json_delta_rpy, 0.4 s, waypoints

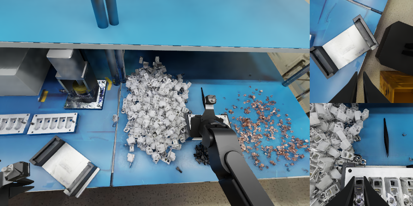R 638 -279 72, 67 -3 -74, -5 -100 -1, 14. L 452 205 133, 11 -32 -94, -94 -34 0, 9. Camera 432 -68 553, 50 -10 -86, -7 -99 8

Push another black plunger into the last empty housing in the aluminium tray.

{"right": {"position": {"x": 1.0, "y": -1.7, "z": 4.8}, "rotation": {"roll": 0.0, "pitch": -0.1, "yaw": 0.0}, "grip": 0.09}, "left": {"position": {"x": 0.0, "y": 0.1, "z": -0.1}, "rotation": {"roll": 0.1, "pitch": 0.0, "yaw": 0.1}}}
